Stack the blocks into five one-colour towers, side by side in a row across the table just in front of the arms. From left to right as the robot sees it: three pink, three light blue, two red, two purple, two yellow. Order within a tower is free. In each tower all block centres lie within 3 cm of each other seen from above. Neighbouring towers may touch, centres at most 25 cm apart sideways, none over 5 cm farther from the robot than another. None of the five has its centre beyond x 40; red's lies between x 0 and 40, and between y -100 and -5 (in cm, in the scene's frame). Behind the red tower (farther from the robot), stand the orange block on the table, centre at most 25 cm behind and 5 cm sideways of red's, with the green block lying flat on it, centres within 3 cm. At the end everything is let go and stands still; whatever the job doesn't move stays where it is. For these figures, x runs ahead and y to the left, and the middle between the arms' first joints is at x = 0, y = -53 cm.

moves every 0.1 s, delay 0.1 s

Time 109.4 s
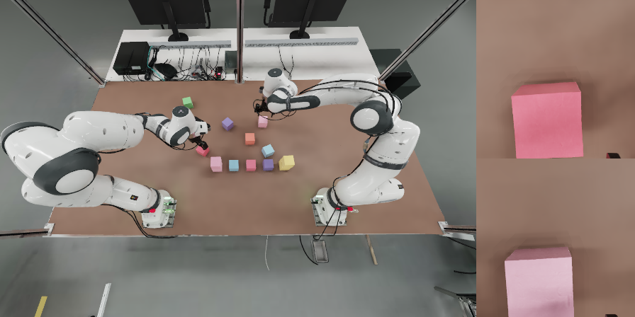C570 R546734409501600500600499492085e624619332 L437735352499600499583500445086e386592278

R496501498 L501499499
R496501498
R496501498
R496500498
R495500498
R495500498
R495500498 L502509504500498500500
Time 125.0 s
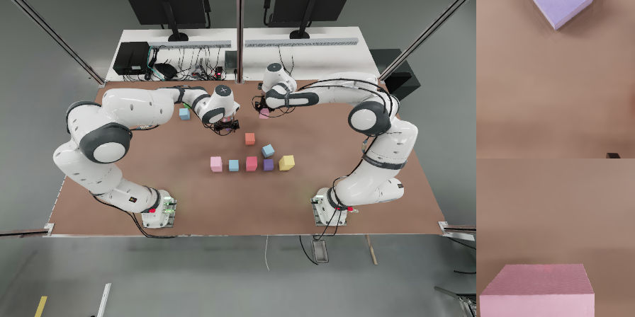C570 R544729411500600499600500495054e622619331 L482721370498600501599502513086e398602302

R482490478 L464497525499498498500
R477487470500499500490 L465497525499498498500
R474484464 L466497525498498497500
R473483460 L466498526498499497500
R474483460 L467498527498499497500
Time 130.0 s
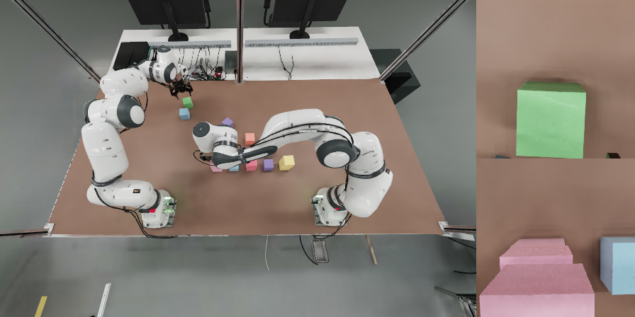C570 R467722321501600500600499503054e582627308 L402735450499600500595501532086e380631338

R493506504
R495504501
R497501500
R498499500
R498499500
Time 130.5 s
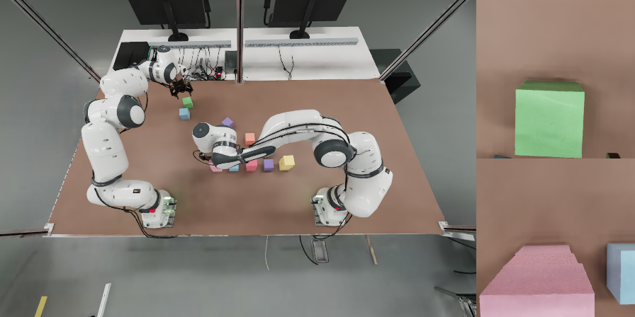C570 R465724322501600500600499503054e581629308 L402735450500600499595500532086e380631338

R498499500
hold
hold
hold
hold
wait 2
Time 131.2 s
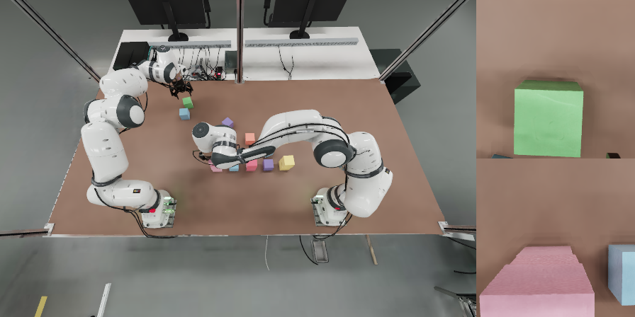C570 R465724322500600501600500503054e581629308 L402735450501600499595499532086e380631338

hold
hold
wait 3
R502499500499499500532
R502499500499499500532
R502500500499499500532
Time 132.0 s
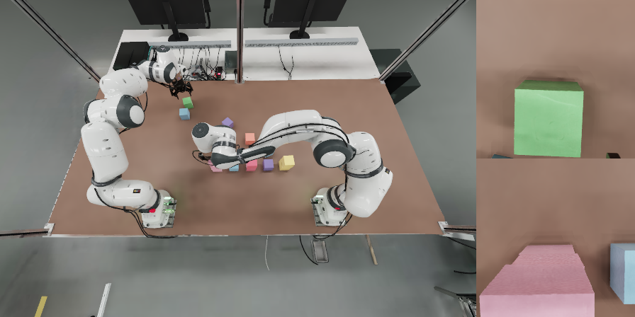C570 R464724322500600500600500503057e581629308 L402735450501600499595499532086e380631338

R502500500500499500525
R502500500500499499513
R502501500
R502501500
R502500500
R502500500
R502500500
R502500500
R502500500
hold
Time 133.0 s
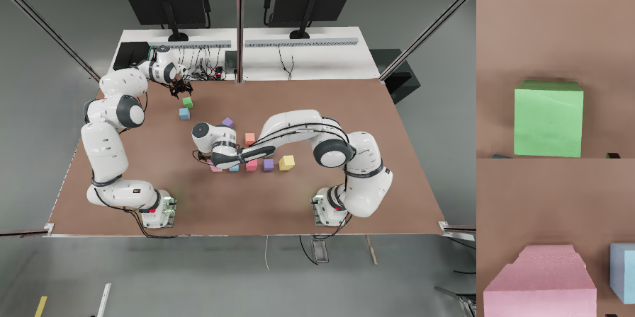C570 R465724322500600500600500503085e581629308 L402735450501600499595499532086e380631338

R501491500
R501483500
R501469501
R502458502
R506456513501495500500
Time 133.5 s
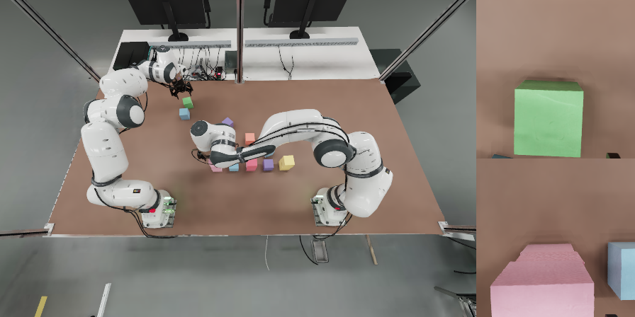C570 R464720323501600500600499502085e581629308 L402735450501600499595499532086e380631338

R510458522502492500500
R514470532502489501500
R517482539502487501500
R519493543503486500500
R520499544503485500500
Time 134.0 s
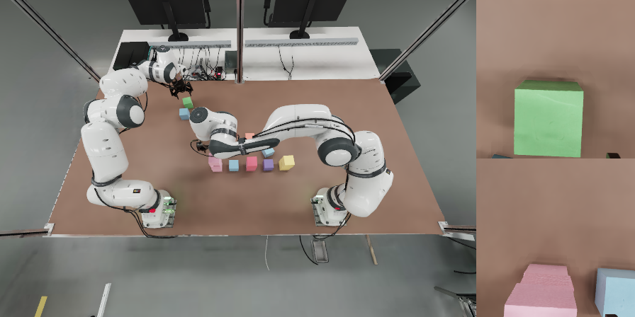C570 R466708333500600503599500513085e584626309 L402735450501600499595499532086e380631338

R518505544504485501500
R517509543505485501500
R515515542505485502500
R515519541505485502500
R515521541505486502500
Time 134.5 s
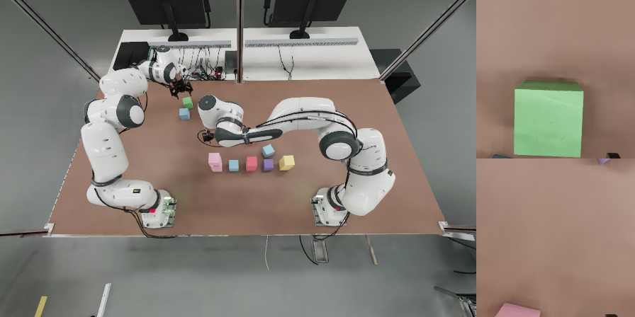C570 R472710350499600507596499530085e587626314 L402735450501600499595499532086e380631338

R515522542505486502500
R514521542505485503500
R514520542505485503500
R514520542505485503500
R515521541504486503500
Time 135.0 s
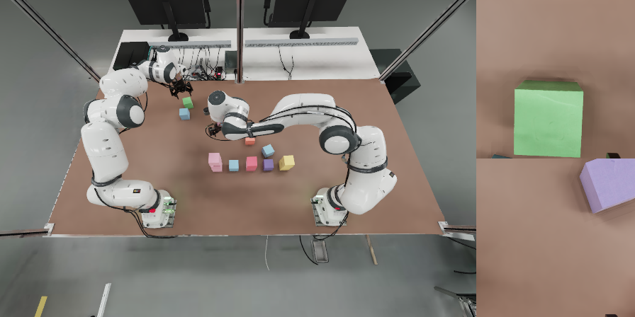C570 R476717367495599512589499545085e591628320 L402735450501600499595499532086e380631338

R514522540504486503500
R514523540504486503500
R513523540504486503500
R512523538504486503500
R509517527503489503500
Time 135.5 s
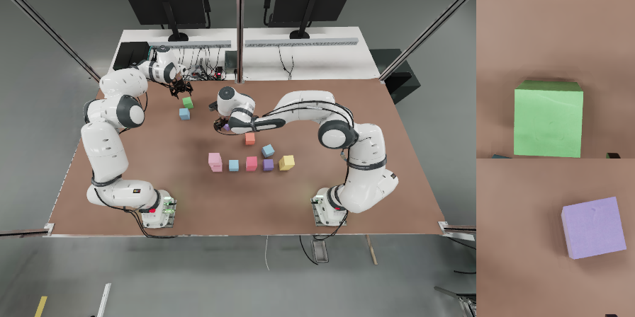C570 R481725383490598515581499559085e594632325 L402735450501600499595499532086e380631338

R507515523503490503500
R505512520503491503500
R505511519503492503500
R505510518502493502500
R504509517502494502500
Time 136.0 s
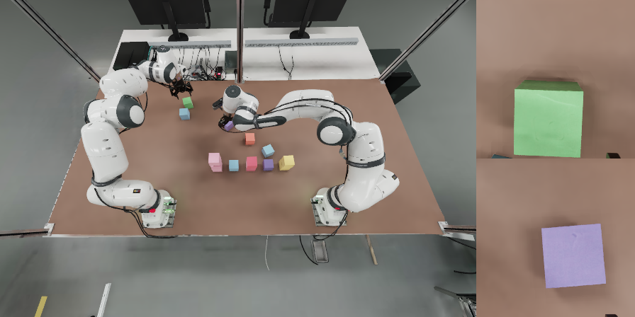C570 R484730392487598515574499567085e596635329 L402735450501600499595499532086e380631338

R503507515502495502500
R501506514502495502500
R500505513502495502500
R499503510502496502500
R499503510502497503500
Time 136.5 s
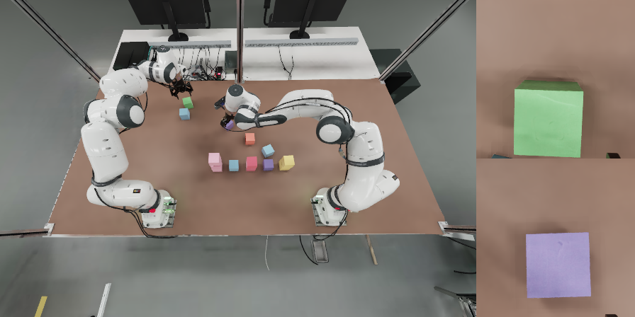C570 R485733396486598515571499570085e597637331 L402735450501600499595499532086e380631338

R500504510502497503500
R500504510502497502500
R500503508502497502500
R499502506502497502500
R499500505502498502500
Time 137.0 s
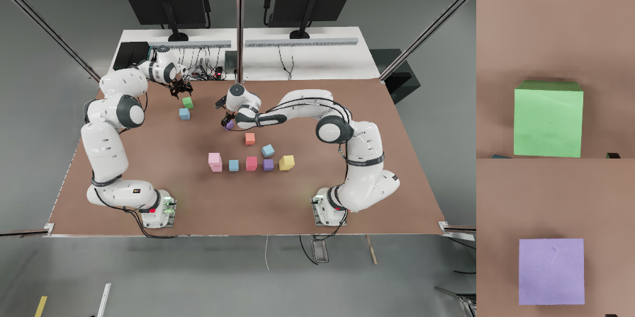C570 R486734398485598516570500572085e597638332 L402735450501600499595499532086e380631338

R499500504
R499500504
R499500504
R499500504
R499500504
R499500504
R500501503
hold
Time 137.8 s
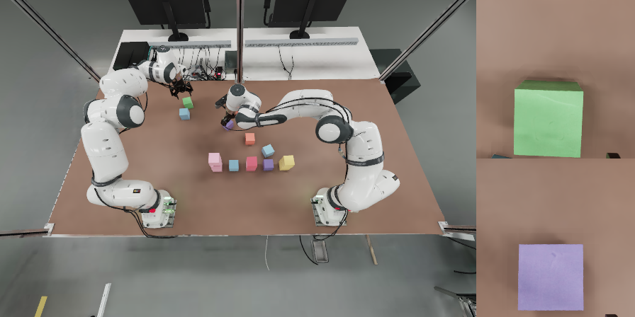C570 R485734399483597517569500572085e597638332 L402735450501600499595499532086e380631338

hold
R501501498
R501500498
R501500498
R501500497
R501500497
R501500497
R501500497
R496510504 L499510506500501501500
R490521510500502499500 L498520511500503501500
R486532514 L498533513500503501500
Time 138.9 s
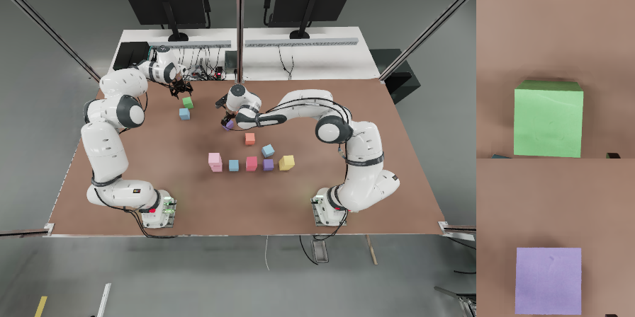C570 R485735399483597517569499573085e596639332 L402735450501600499595499532086e380631338

R482540517 L499544515500503500500
R482544516 L499548515
R483543516 L498548514
R486535515 L498539513
R488526514 L498530512
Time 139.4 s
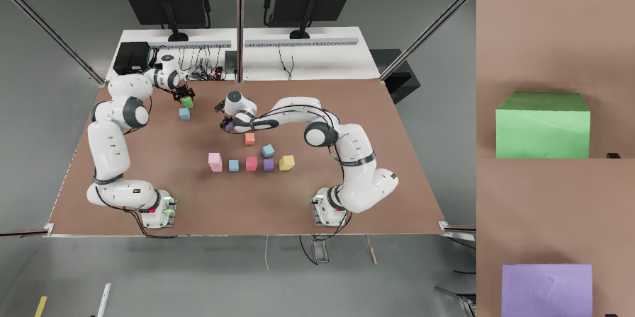C570 R482749402484597517569499572085e591650333 L402750451502600498595499531086e380638342

R491514511500502501460 L498517511501502501460
R493504509501501501460 L497508510501502502460
R495499508501501501460 L497503510501502502460
R497497506501501500460 L497501509501502502460
R497497505501501500460 L498502509501502502460
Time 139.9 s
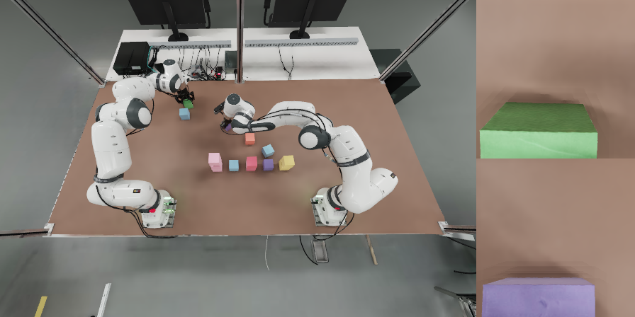C570 R480755404483597517570500572054e588657333 L402755452502600499595499531055e380642344

R498498505500501500460 L498503507500502502460
R498499505500501500460 L498503507500502502460
R498499505 L498503507500502502460
R499499504 L498503507
R499500504 L498503507
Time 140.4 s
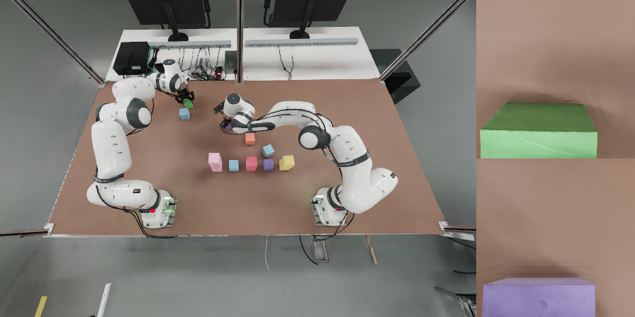C570 R480754404483597517570500572054e588657333 L402755452502600499595499530054e380642344

R499500504 L498503506
R499500504 L499503505
R498493504 L499495503
R498486503 L500488502
R499466503 L499466500
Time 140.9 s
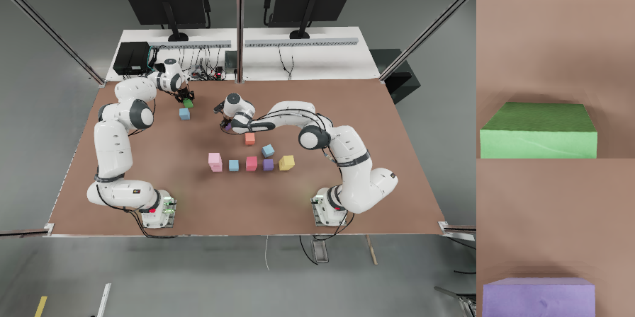C570 R479754405483597517570500571054e588656333 L402755454500600499596500529054e381643344

R500448500 L499447499
R502431498 L499430496
R503420495 L500419494
R505439493497500499490 L502437491
R506463492497500499490 L503461490
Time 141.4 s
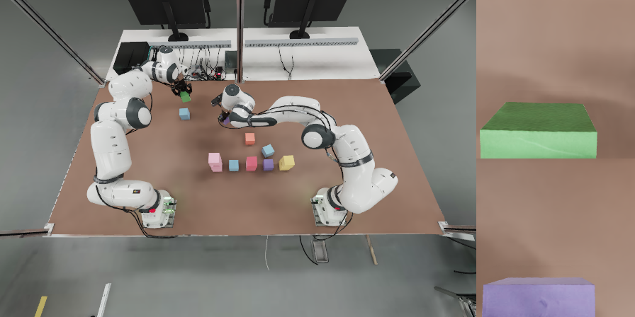C570 R478736407482596520570498571054e589651332 L401737456498600500596502529054e381639342

R506487491496500499490 L505484489
R507501490495500499490 L505499490498500497490
R506504490495500499490 L505502490498500497490
R506503491495500499490 L505501490499500497490
R505501492496500500490 L505500491499500497490
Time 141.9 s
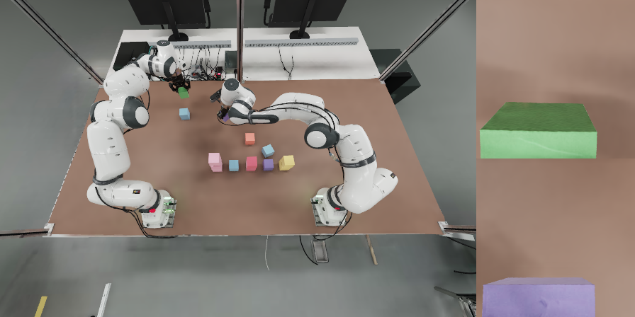C570 R478729407483596521570497571054e589647331 L400730456498600500596502529054e381635340

R505501492496500500490 L505499491499500497490
R504500492496500500490 L505499492499500497490
R504500492496500500490 L505498492499500497490
R504500493496500500490 L505498492499500497490
R504500493496500500490 L505499492499500497490
R504500493496500500490 L505498492499500497490
R504500493496500500490 L505498492499499497490
R504500493496500500490 L505498492499499497490
R504500493496500500490 L505498492499499497490
R504499494 L505498492499499497490
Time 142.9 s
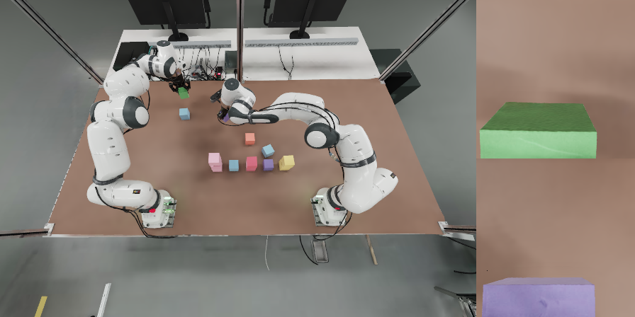C570 R478730407483597519570498571054e589647331 L400731456498600500596502528054e381635340

R503498496 L505498492499499497490
R502498496 L505498492499499497490
R501497496 L504498493499499497490
R501497496 L502497494
R501497496 L500496496
